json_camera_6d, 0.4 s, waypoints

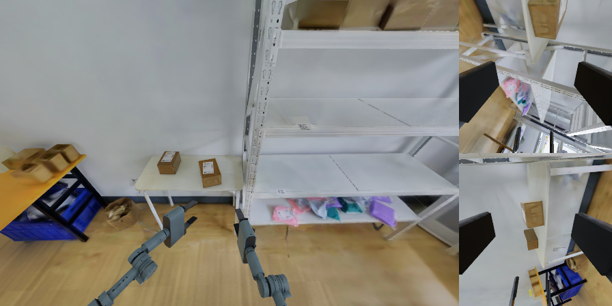R 41 331 788, -23 -36 91, -6 93 35, 88. L -186 302 814, 47 -20 86, 7 -96 -26, 88. Base. Camera 883, 1 -79 -61
{"right": {"position": [0.041, 0.331, 0.788], "rotation": [0.972, -0.028, 0.233, -0.058, 0.934, 0.353], "gripper": 0.088}, "left": {"position": [-0.186, 0.302, 0.814], "rotation": [-0.882, -0.185, 0.434, 0.074, -0.963, -0.261], "gripper": 0.088}, "base": [0.000, 0.000, 0.000]}

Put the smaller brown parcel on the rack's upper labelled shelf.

{"right": {"position": [0.040, 0.331, 0.789], "rotation": [0.973, -0.030, 0.230, -0.056, 0.933, 0.356], "gripper": 0.088}, "left": {"position": [-0.185, 0.302, 0.814], "rotation": [-0.883, -0.186, 0.431, 0.075, -0.962, -0.261], "gripper": 0.088}, "base": [0.017, 0.011, 0.006]}
